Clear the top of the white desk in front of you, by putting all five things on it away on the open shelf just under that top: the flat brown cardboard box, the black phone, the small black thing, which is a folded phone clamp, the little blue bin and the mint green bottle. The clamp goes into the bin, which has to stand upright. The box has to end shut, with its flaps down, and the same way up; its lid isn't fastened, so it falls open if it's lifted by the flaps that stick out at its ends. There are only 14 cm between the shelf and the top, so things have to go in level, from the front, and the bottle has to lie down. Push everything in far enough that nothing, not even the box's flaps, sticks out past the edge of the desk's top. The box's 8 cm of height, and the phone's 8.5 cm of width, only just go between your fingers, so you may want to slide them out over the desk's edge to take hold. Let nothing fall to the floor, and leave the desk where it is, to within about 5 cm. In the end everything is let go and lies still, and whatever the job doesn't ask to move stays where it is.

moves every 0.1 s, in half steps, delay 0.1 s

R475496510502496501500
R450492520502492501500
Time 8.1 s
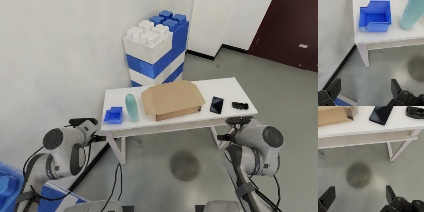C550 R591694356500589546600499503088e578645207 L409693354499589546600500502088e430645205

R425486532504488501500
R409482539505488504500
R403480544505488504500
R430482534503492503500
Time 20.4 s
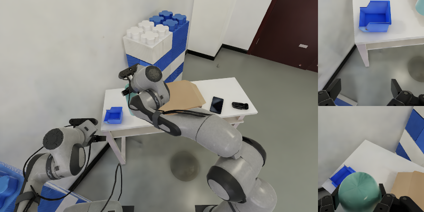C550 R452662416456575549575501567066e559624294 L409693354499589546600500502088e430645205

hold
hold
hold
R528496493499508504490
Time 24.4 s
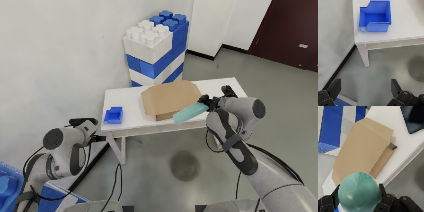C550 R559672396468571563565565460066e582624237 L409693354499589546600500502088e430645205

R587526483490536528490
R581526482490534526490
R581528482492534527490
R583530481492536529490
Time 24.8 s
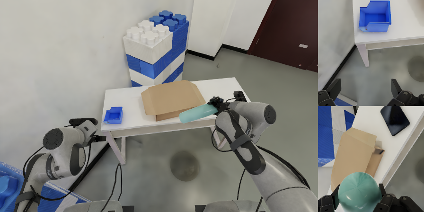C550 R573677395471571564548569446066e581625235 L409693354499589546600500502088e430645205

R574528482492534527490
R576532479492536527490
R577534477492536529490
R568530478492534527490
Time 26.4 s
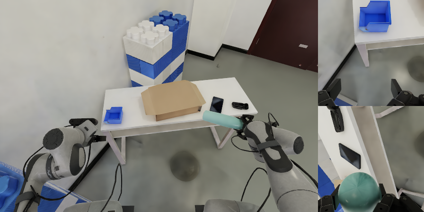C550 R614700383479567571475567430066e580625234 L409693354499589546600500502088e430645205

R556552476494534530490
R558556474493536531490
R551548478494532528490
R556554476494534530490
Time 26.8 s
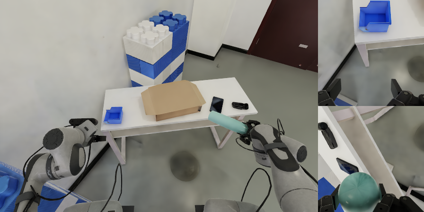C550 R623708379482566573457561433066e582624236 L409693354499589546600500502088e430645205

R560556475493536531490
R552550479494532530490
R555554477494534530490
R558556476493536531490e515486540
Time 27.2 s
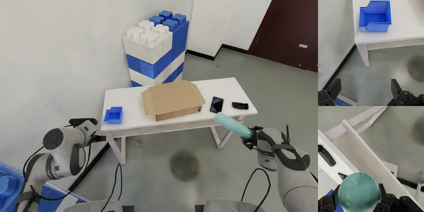C550 R631715375485566574441554440066e584623238 L409693354499589546600500502088e430645205

R550548480492530527490e514488539
R552558480492532529490
R556564482493534531490
R552554487494530528490
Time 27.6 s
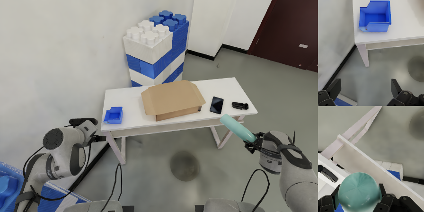C550 R638723371488566574426544449066e585622243 L409693354499589546600500502088e430645205

R547564494494530528490
R540572500494530530490
R533566503495524526490
R528578506494524528490
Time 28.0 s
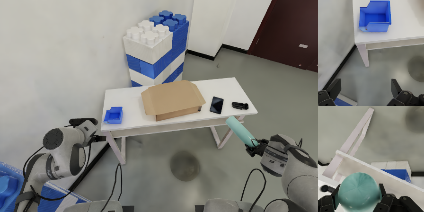C550 R643731367490566575415533460066e588621248 L409693354499589546600500502088e430645205

R522584510494524528490
R519584511496524528490
R516592514494524528490
R515596516494524528490
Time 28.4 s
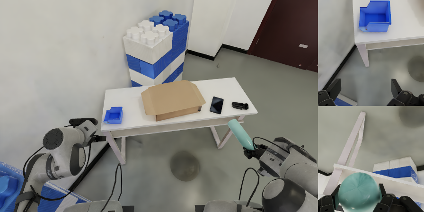C550 R645744366491566575406518472066e592619262 L409693354499589546600500502088e430645205

R517592519495522526490
R514586539494518523490
R512578560493516519490
R513558558495512513490
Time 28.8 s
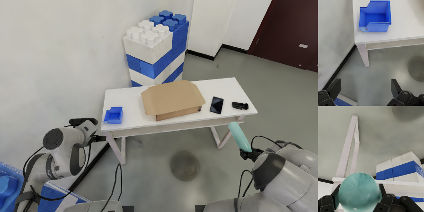C550 R645756368491565575402505483066e593620280 L409693354499589546600500502088e430645205

R507542575495506509490
R502526588495504507490
R498514599498504506490
R495508609498504506490
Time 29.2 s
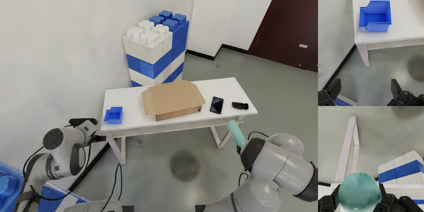C550 R645763377491566574401503486066e591624295 L409693354499589546600500502088e430645205

R492508610498502506490
R495510609498502506490
R497512609496504505490
R497512609496504505490
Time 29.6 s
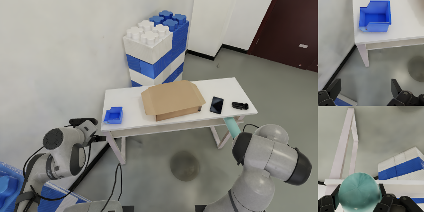C550 R642763391490566575401502485066e588627305 L409693354499589546600500502088e430645205

R497512607497504503490
R497512607497504503490
R497512609497504503490
R497512607495504502490
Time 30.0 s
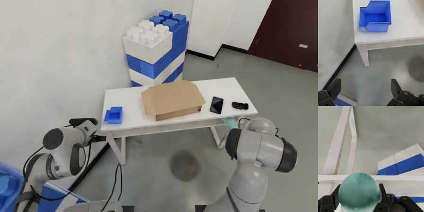C550 R640764406489565575401502485066e586632313 L409693354499589546600500502088e430645205

R498512610495506502490
R498512612495506502490
R498512599497506503490
R498514593497506501490
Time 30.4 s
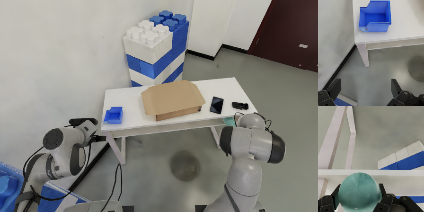C550 R639766420489566574401501485066e584637321 L409693354499589546600500502088e430645205

R500516583497506501490
R502512571497506501490
R502510565497504501490
R503508556
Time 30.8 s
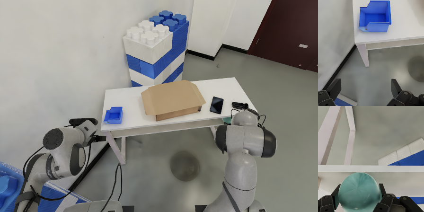C550 R637768429489566574401501485066e582642326 L409693354499589546600500502088e430645205

R501506549
R501504543497506503490
R501502539497506503490
R502500535497506503490
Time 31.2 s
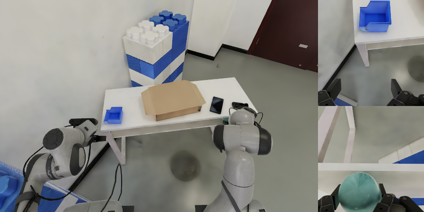C550 R637770434489566574401501485066e582646330 L409693354499589546600500502088e430645205

R502504529
R503508522e504514512
R502510518e505514510
R503506516
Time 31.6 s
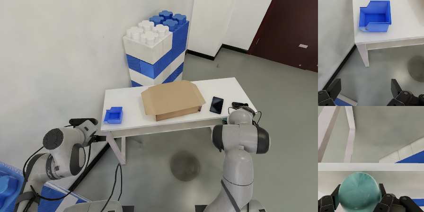C550 R637771437490567574401501485066e582648331 L409693354499589546600500502088e430645205

R505500517
R505498515
R505496515
R506496513
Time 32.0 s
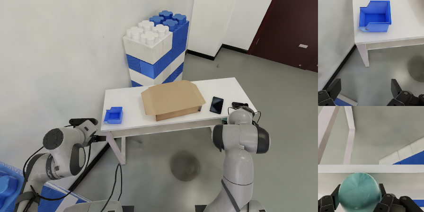C550 R637772437490567574401501485066e582648332 L409693354499589546600500502088e430645205

R504496512
R504498512
R501498509
R501500504
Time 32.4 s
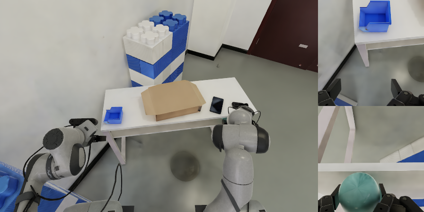C550 R637772438491567574401500487066e582649332 L409693354499589546600500502088e430645205

hold
hold
hold
hold
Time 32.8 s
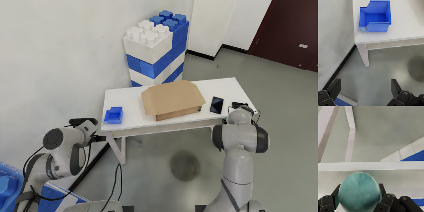C550 R637772439491567574401500488066e582649332 L409693354499589546600500502088e430645205

R499498497500498500516
R498498499500498500516
R499498502500498500516
R499496504500498500509
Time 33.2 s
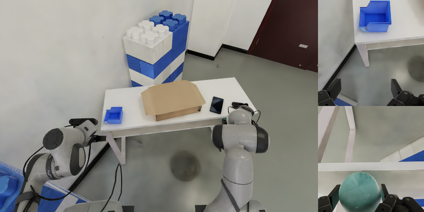C550 R638772439491567574401500487076e582649332 L409693354499589546600500502088e430645205

R499496508504498501500
R498496512508500501500
R496496528518500502500
R493496542528500504500
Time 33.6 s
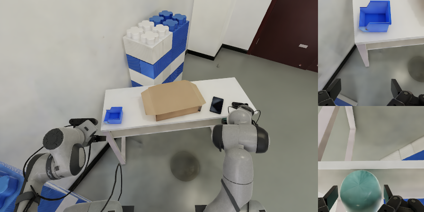C550 R638771440490566574401500487081e582649332 L409693354499589546600500502088e430645205

R493496549535498504500
R498500546533498502500
R502500541530498500500
R504498531522498497500
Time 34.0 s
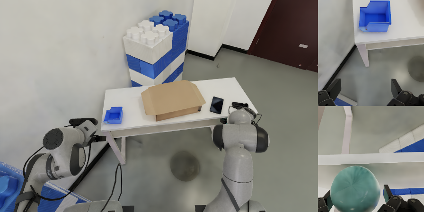C550 R636771445488556582401498487081e584652334 L409693354499589546600500502088e430645205

R502496529520500497500
R501494528518500498500
R499494527520500499500
R499496527520500499500
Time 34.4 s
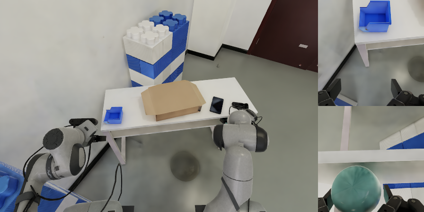C550 R636770449488549586401498487081e585654335 L409693354499589546600500502088e430645205

R501498526520500497500
R501500520516500497500
R503502514512500496500
R503502510508500496500
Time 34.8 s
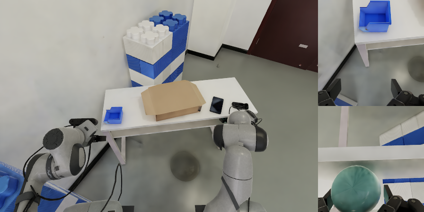C550 R635770451487544589401498487081e586655336 L409693354499589546600500502088e430645205

R504500508508500496500
R504498508508500496500
R502500505506500496500
R503502503506500496500
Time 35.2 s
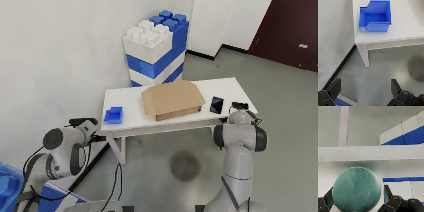C550 R635769452487542590401498487081e586656337 L409693354499589546600500502088e430645205

hold
hold
hold
hold
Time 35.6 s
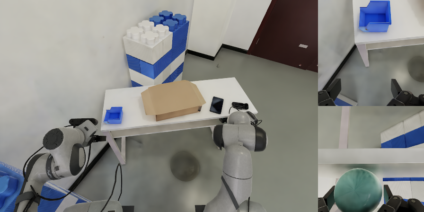C550 R636770452488540591401500487081e586657337 L409693354499589546600500502088e430645205

R499496502
R499494502
R500496500
hold
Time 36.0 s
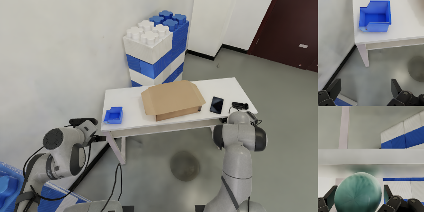C550 R636770453488540591401500487081e586657337 L409693354499589546600500502088e430645205

hold
hold
R502496482499500502507 L508508526498500499460
R504494465499500502507 L515516552498500499460
R506494449499500502507 L525524579496500501460
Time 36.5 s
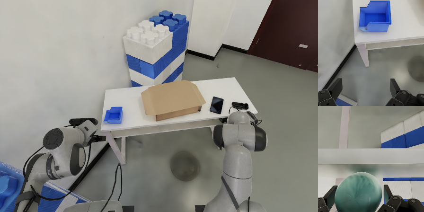C550 R636770453488540591401500487081e586657337 L409694354499589546600500502085e430645205

R504490436 L533528597494500500460
R502486429 L540530608494500498467
R497482437 L533522591495500496478
R495480437 L531522590495500496488
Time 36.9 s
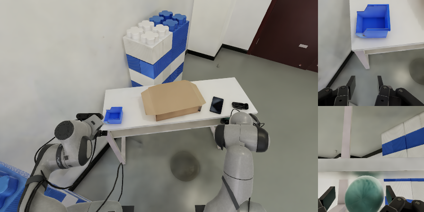C550 R638771447489540591401500488088e588655336 L412698365498589545600501502037e428635216

R492480433498496499500 L531522592495500496500
R492480427 L534522600
R492482435 L531518584
R492480433495494496500 L533520586495498496500
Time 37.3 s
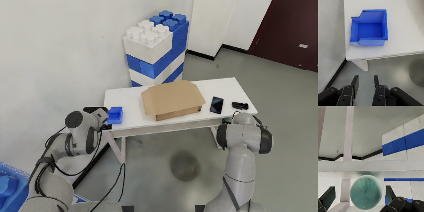C550 R640770440489540591401500488088e588652333 L415701376498590543600501501031e426626230

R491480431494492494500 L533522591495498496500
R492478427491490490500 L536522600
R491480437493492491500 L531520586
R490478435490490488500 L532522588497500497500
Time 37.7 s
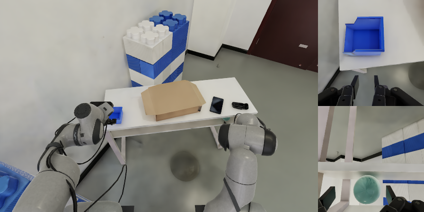C550 R641769433489543590401504486088e588648330 L418704387498591541600501501031e426621243

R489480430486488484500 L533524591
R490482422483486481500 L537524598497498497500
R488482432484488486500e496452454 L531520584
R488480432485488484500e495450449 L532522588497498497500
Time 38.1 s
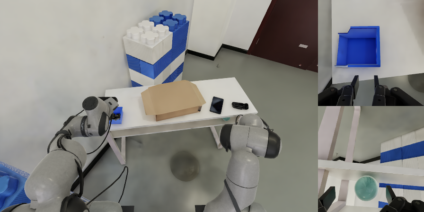C550 R642768426488547587402510481088e588644327 L422708398499592540600501501031e426618257

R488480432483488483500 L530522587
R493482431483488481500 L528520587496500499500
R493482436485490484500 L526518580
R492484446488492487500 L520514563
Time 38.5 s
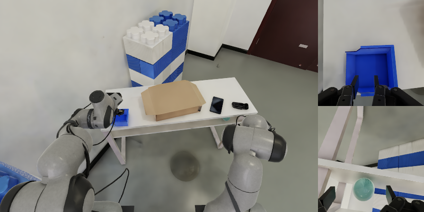C550 R642766419488554584404517476088e588640323 L425711409499592538600500501031e426618269

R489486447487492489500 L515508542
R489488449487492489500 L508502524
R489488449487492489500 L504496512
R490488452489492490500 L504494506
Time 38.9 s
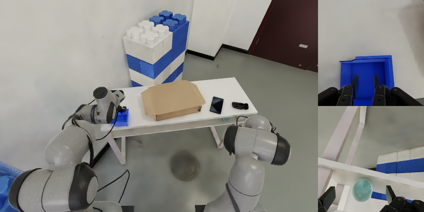C550 R643765414489558581406521472088e588637319 L427713415500593537600500500031e426618276

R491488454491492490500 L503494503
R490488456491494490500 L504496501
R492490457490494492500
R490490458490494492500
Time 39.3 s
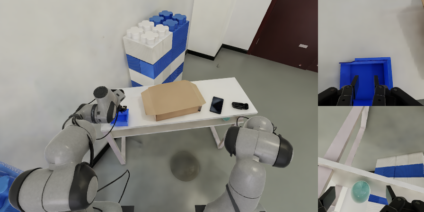C550 R643765411490561579408525469088e588635317 L427712415500593538600500501031e426618277

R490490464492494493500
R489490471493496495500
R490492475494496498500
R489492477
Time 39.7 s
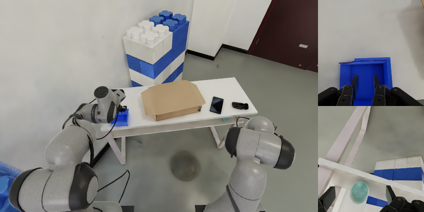C550 R643764409491562578409526468088e587634316 L428712415499593538600500501031e426618277

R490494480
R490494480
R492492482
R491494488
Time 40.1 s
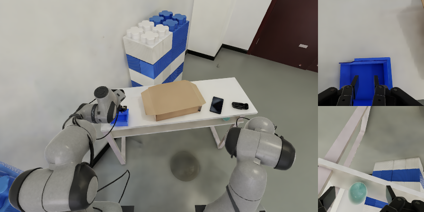C550 R643764407490564576410527466088e587633315 L428712415499593538600500501031e426618277

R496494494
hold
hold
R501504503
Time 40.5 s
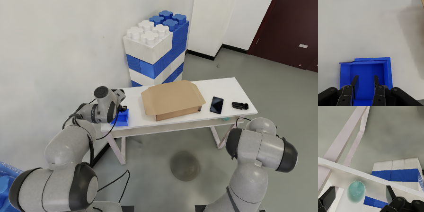C550 R642763406490564576410527465088e587632313 L427712415499593538600500501031e426618277

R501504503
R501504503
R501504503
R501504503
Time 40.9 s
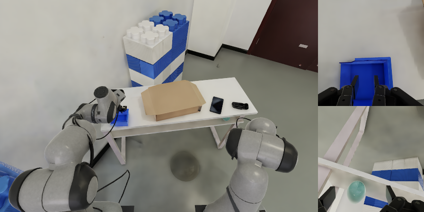C550 R642763406490564576410526466088e587632313 L427713415499593537600500501031e426618277

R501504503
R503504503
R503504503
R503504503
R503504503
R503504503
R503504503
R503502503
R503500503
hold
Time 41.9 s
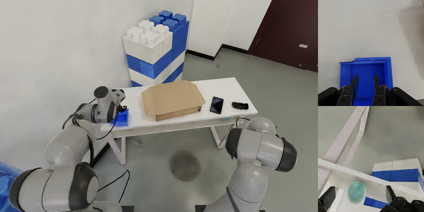C550 R642764406490564576410526466088e587632313 L427713415499593537600500501031e426618277

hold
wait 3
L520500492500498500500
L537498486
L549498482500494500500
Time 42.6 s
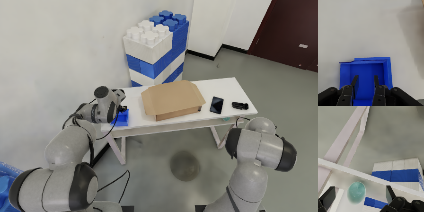C550 R642764406490564576410526466088e587632313 L428713415499593537600500501031e426618277

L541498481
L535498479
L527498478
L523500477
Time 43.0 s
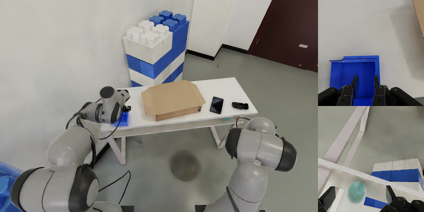C550 R642764406490564576410526466088e587632313 L434712414499593537600500502031e427618276

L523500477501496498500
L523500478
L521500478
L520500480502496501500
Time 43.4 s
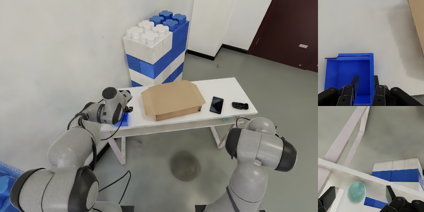C550 R642764406490564576410526466088e587632313 L438712413499593537600500503031e427618275

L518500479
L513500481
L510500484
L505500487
